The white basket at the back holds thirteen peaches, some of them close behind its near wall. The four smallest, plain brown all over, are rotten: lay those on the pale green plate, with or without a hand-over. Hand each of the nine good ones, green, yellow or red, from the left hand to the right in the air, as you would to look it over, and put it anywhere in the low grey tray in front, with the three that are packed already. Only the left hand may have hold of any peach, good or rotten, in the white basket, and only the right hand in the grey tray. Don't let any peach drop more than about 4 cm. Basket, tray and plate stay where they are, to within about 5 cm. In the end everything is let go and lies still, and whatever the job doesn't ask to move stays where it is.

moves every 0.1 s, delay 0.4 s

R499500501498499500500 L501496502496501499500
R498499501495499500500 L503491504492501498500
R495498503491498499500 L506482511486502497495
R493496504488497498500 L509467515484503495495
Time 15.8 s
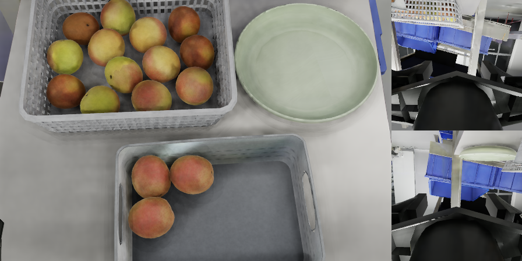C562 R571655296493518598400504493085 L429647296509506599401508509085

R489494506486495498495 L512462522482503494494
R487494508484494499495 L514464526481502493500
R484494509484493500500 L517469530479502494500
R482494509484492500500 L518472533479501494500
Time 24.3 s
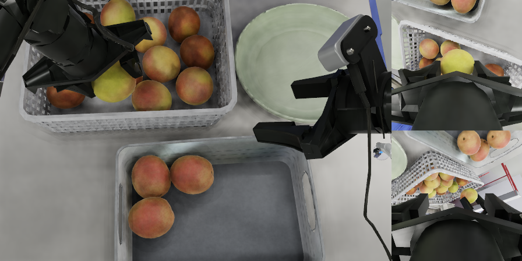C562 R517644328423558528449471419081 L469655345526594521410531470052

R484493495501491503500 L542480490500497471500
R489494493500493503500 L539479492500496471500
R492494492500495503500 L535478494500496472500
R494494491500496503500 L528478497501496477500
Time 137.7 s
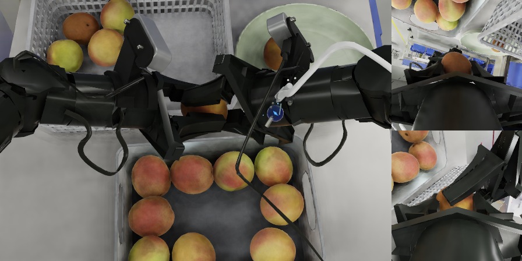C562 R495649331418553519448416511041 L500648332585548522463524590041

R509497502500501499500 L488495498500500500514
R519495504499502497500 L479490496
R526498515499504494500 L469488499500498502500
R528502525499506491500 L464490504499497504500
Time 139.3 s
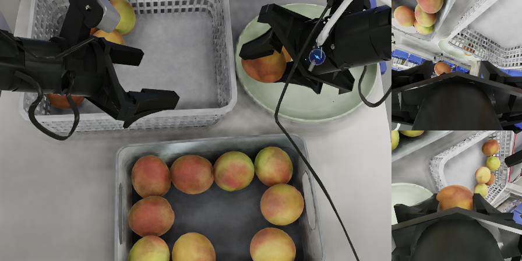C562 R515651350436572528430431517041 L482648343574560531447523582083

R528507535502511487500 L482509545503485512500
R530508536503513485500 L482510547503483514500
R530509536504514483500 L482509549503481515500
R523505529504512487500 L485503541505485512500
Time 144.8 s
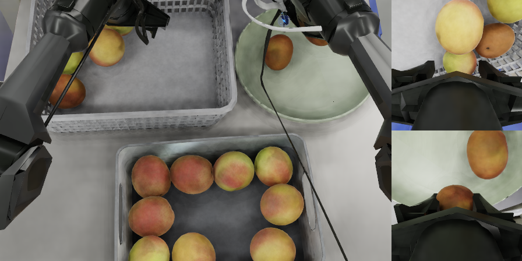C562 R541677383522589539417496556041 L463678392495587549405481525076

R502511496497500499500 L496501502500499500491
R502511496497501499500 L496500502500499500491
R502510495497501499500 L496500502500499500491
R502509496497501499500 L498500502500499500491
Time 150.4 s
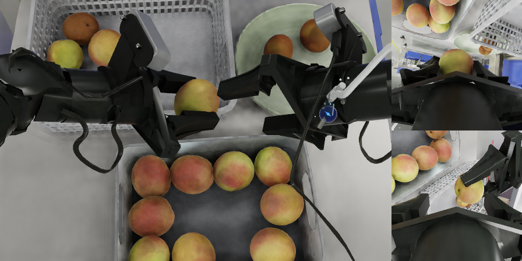C562 R509644328423560521440420506079 L497648333581553527460515590049

R490495505496501509500 L510502495492502493500
R491495505496502508500 L508500496493501494500
R493495504496502507500 L506498498496500495500
R495494503498502505500 L504497499498500496500
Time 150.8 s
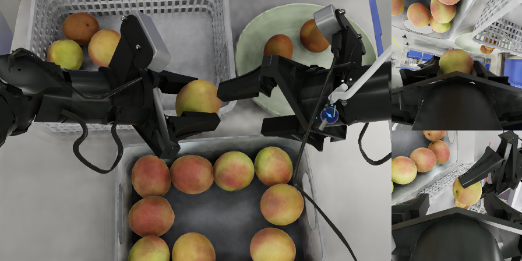C562 R509643327421559520441419506079 L498648333582552526461516591049

R497495502499501504500 L502498499
R498496501
R499498500
hold
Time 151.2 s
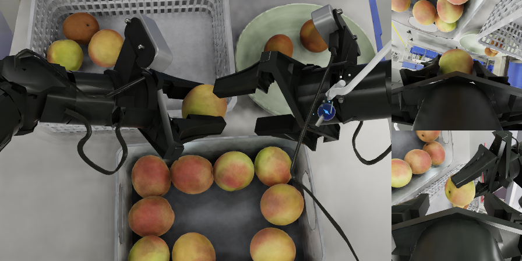C562 R507643328419555519445417509079 L500649332584549522463523590049

hold
hold
R494503502
R489507503
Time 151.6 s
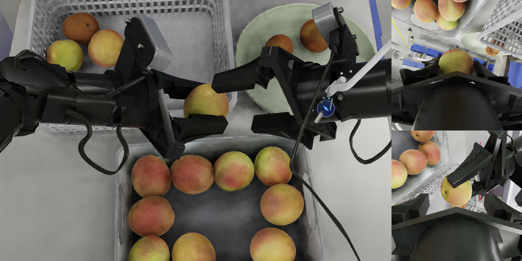C562 R506642329418553519448415510079 L500648332585548522463524590049

R484511505
R483511506
R484510506
R487507506
R491505505
R493503504501501499495
R493503503501501499495
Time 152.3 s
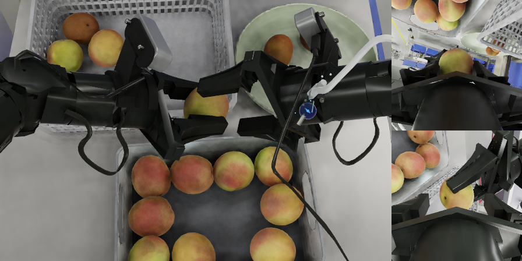C562 R502646329417553518448415511079 L500649332585548522464524590049

R492503503
R492503503
R493502503501501499495
R495501502501501499495
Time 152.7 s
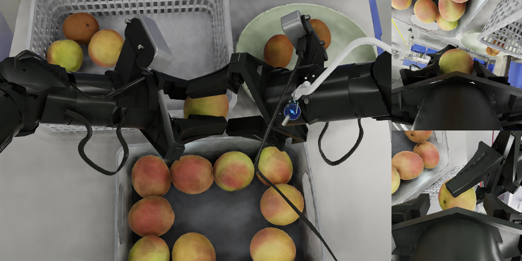C562 R499648330417553518448415511077 L500649332585548522464524590049

R497500502501501500491
R499499501501501500491
R499498501501501500491
R500499501502500499491
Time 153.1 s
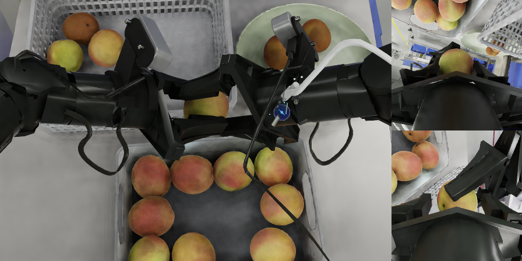C562 R496649331418554518447416511072 L500649332585548522464524590049

R500499501502500499491
R500499500501500499491
R500499500501500499491
R500499500501500499491
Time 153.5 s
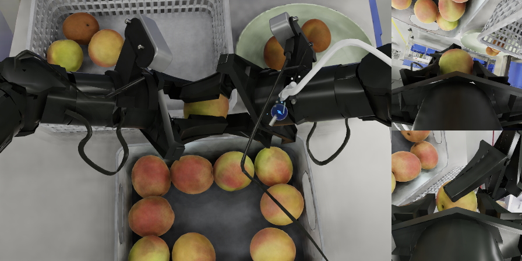C562 R496649331417553518448415511059 L500649332585548522464524590049

R500499500501500500491
R500499500501500500491
R500499500501500500495
R500499499501500500495 L499500500499500500525
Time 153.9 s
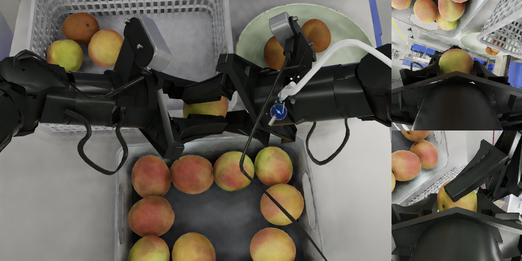C562 R496650331418554518448416511051 L500648332585548522463524590049

R500499499501500500495 L499499500499500500525
R505497497500500499506 L491495498500500500514
R509495494498501499500 L483492496
R509497491496502497500 L470489497501500502500
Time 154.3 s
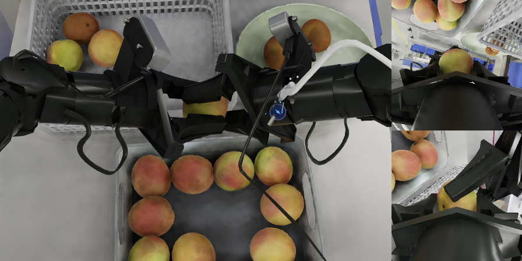C562 R496650331418554519448416511050 L500648332585548522463524590055

R508501489493504496500 L462490498500501504500
R505504488492504496500 L462493499500501505500
R502507487492505495500 L468503511501502509509
R501508488492505494500 L473510524503502513509
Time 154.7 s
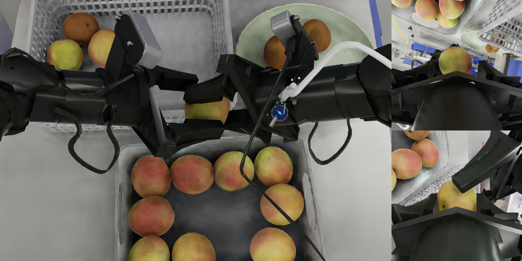C562 R497649331419555520446416510050 L497646331586547522464524590074

R500509489492506493500 L476515530503502515505
R501509490492507493500 L476521534503501516500
R502509492492508493500 L476523536503501516500
R502509493493508493500 L477522536503501515500
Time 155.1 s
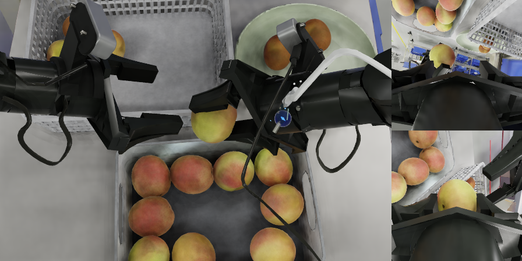C562 R498649327422560518442420518050 L485643333583551522464520591080

R502510493493508492500 L477521537504501516500
R501510493493508492500 L476520538505501517500
R502508496495508493500 L479517532505500515500
R501508496494509492500 L478517533506500517500
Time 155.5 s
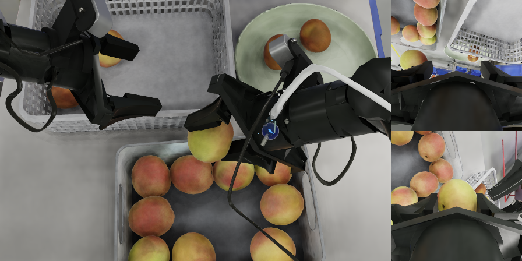C562 R498651322427567516438426526050 L479647341576562521465512593083

R501508495494509491500 L476517536507501519500
R501505498496507494500 L481511529506500515500
R501507495494508492500 L481511529507500516500
R501509493492509490500 L482510529507500517500
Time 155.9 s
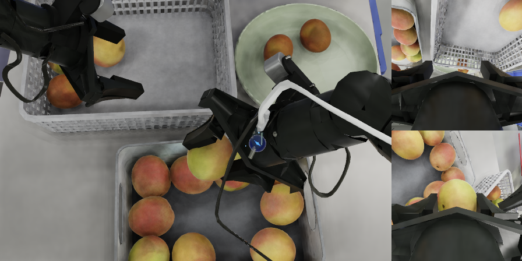C562 R498655317436575513433436537050 L472654352564574520468502595083

R501509494492510490500 L484508528508500516500
R501511494493509490500 L486507525508500516500
R501512496494508490500 L488504523508501514500
R502512498494508491500 L489502522508501513500
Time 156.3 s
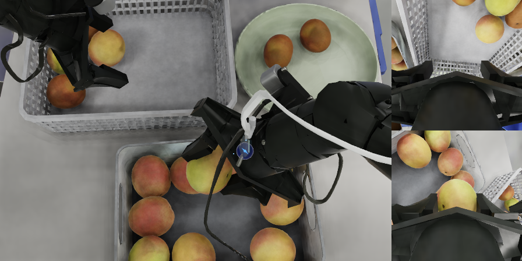C562 R498657313443582511430445546050 L465659360552583520471494596083

R502511500495507492500 L490500520508500512500
R502510502497506493500 L491498518508499510500
R502509505499504495500 L493496515508499507500
R502509505499503495500 L494495515508499507500
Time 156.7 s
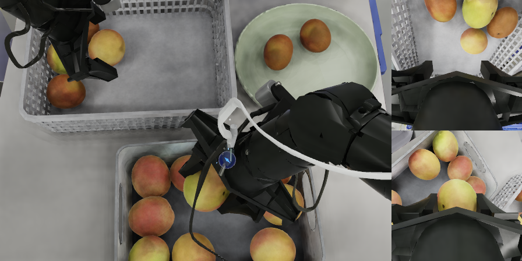C562 R497658308452588507429457557050 L461663366540589521476488596083

R501509504499504494500 L493495516509500508500
R501509503498504494500 L493495517509500509500
R502509503498504494500 L492494517509500509500
R502508504499503495500 L493493515508500507500
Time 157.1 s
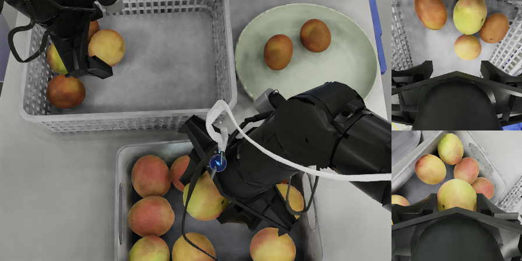C562 R498659306457590504430464562050 L460665368534592521478485596083

R503508506501502496500 L495492512507499505500
R503507507502502497500 L496492510507499504500
R503507508502502497500 L496491508506499504500
R503507508502502497500 L496491508506499504500
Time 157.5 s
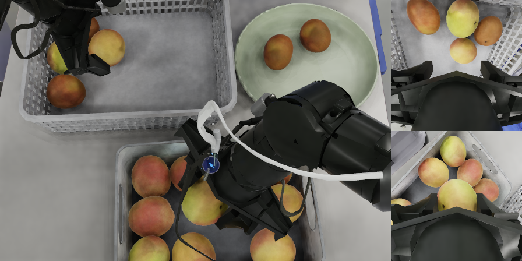C562 R497660305461592501430469565050 L458666370528593523481482596083

R502506508502502497500 L496491508506499503500
R502505507 L497492508506499502500
R500502505 L498492507505499501500
R499501504 L499493507505499501500
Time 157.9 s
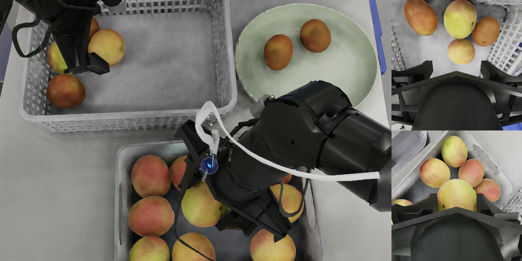C562 R497661305462593501430471565050 L458666371527593524481481596083

R499500503 L500495505504500500500
L500497503
hold
hold
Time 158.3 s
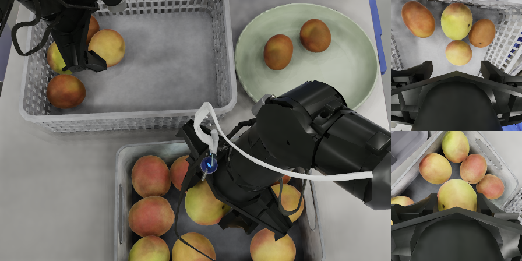C562 R498662306465593502430472566050 L457665372524593526481478596083

L500502500
hold
hold
hold
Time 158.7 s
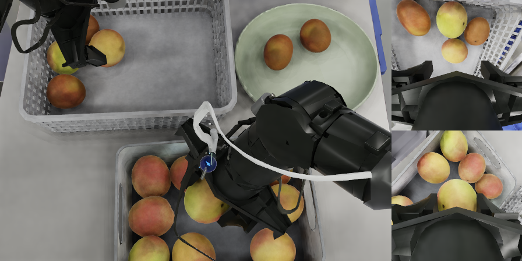C562 R498662307464593503431471566050 L457664373524593529481475595083

R497510501 L501511503498500500495
R493521502 L502522505496500501495
R492529502 L503528507496500501500
R493530500 L504527507496501501500
R494525499 L504521507497501500500
R495519499 L504515506
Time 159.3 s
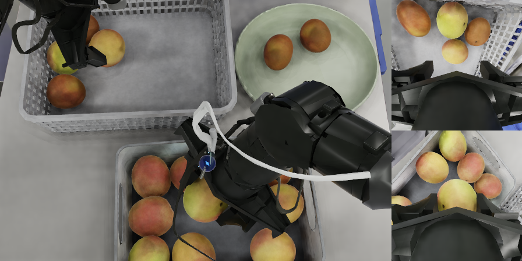C562 R497663307464593504431470566050 L457665373524593528481476595080

R496514498 L504511504498501500500
R497511497 L504509503
R497510496 L504507502
R498510496 L504507501
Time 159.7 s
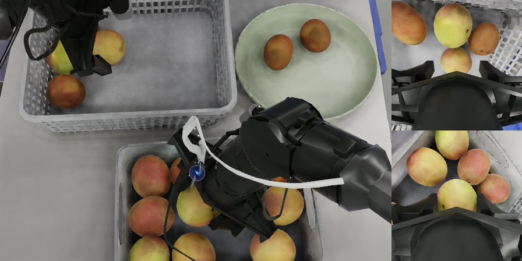C562 R495671308465594504431471566050 L457674375523594524481480596079

R498510497 L504507502
R499509497 L504506502
R499507496499499501514 L504504502501500500495
R499505496499499501512 L504502501500500500495
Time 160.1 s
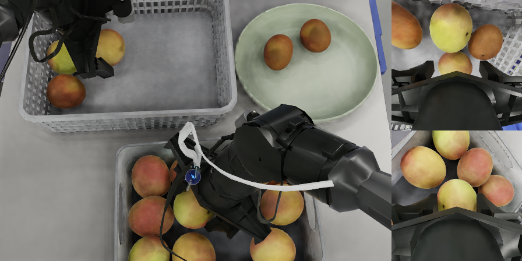C562 R494676309465593505431471566050 L458678376523595523482481597079

R500504496499499501506 L503502499500500500491
R500503495 L502502498499501500491
R501503496 L502501499499501500491
R501503496 L502501498499500500491
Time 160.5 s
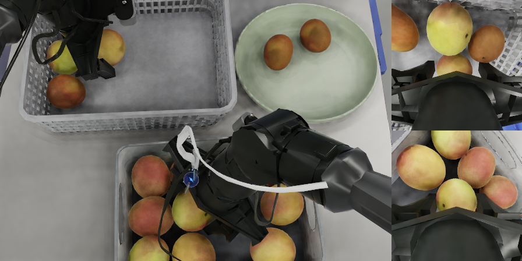C562 R493678309464593505431470566058 L458680377523595523482481596075

R501503496 L502500498499500500491
R501503496 L502500498499500500491
R501502497 L501500499500501500491
R501501498 L500500499500500500491
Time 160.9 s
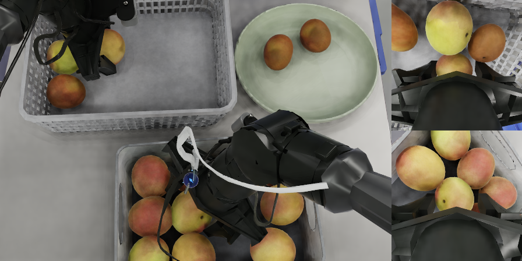C562 R493678309464593505431470565061 L458680377523594523482481596064

L500500499500500500491
L500500499499500500491
L500500499500500500491
L500500499500500500495
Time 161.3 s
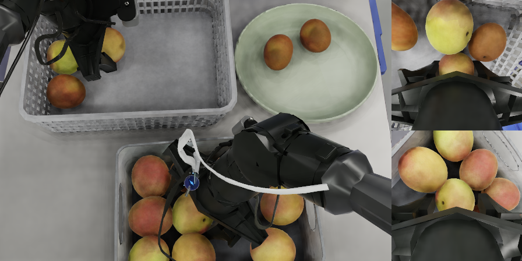C562 R493679308463593504431470566061 L459680377523595523482481597052

L500500499500500500495
R503494500 L500492499500500500495
R505490500 L500484499501500499506
R510481500 L500466499505499498500
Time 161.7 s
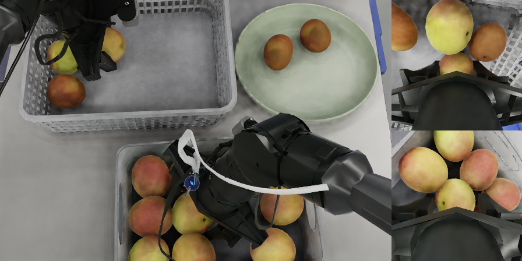C562 R493679308464593504431470566061 L459680377523595523482481597050

R514474500 L500450500509498497500
R516467506503498502500 L508440493509497492500
R517463511506496505500 L515440484506496487500
R514469514508494507500 L523457475502496485500
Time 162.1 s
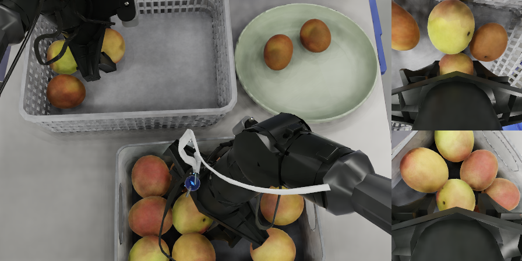C562 R494678308463593503431470566061 L459679377523595522483482597050

R510475513508494508500 L527472471498496485500
R506481510507494507500 L529482472497496486500
R505484510507495507518 L530487474497496486500
R505484512507495508518 L531488474498496485500
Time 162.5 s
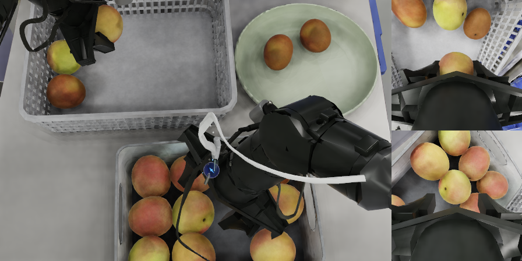C562 R498670309461592505430467564061 L460664375528591530480475595050

R504485513508496508509 L530489475498496486500
R504484513508496508500 L531489474497496485500
R504484513508496508500 L532490474496496484500
R503484513508496508500 L530491476496496484500
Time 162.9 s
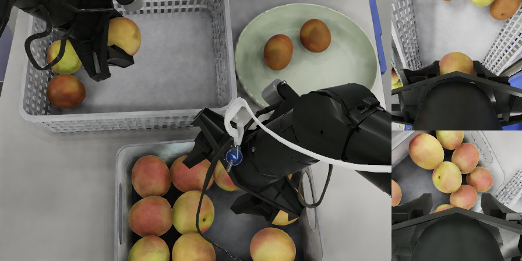C562 R500663312453588509429457555071 L469657363539588527475483595050

R503483513508495509500 L531491476495495482500
R504481514509495511500 L532491475494495480500
R503484512507496509500 L525493483496496484500
R503482513509495510500 L524493484495496483500
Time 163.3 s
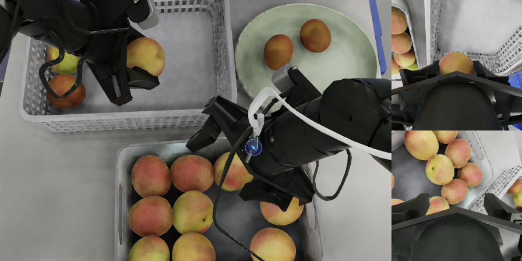C562 R502658316445583512429446546079 L479654351552582524470491595050

R503480514510494511500 L523494484495496482500
R504479513509494512500 L522495485495496482500
R503480511508494512500 L521495488495496483500
R502481508507493511500 L518495491495497485500
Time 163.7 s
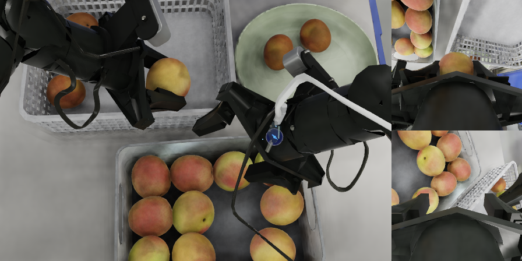C562 R503654320437576516432436536079 L488652342564574522466502594050

R501483505506493510500 L516495492495497486500
R500485504504494509500 L514496493495498488500
R498488502503495508500 L512497495495498489500
R497491501500497507500 L509498497496499492500
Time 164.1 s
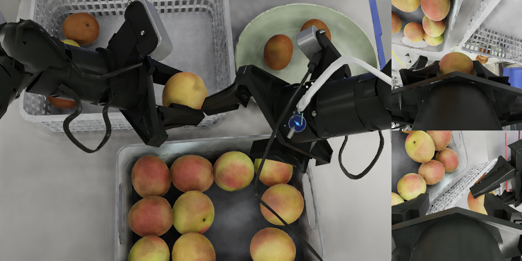C562 R505649325429567520437426524079 L494650336574564521464511593050

R497491501500497507500 L509498497496499492500
R498491501500496507500 L510498496496499491500
R498490502501495508500 L511498494495499490500
R497490502500495508500 L510498495495499490500
